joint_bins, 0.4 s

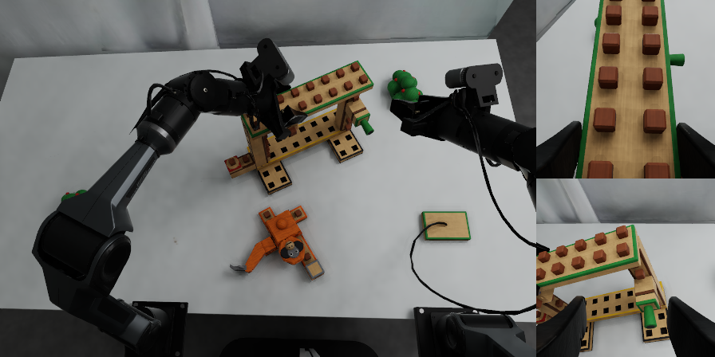R joints -1 72 -57 52 40 -42, 353 -192 305, 69 51 -51, 35 -85 -38, 56. L joints -25 103 -89 -36 47 57, 398 10 250, 31 -65 -69, -90 -43 0, 63. Camera -2 -2 869, 37 8 -93, 2 -100 -8

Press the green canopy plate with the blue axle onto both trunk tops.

150 179 54 78 155 171 0 128 128 128 128 128 128 55
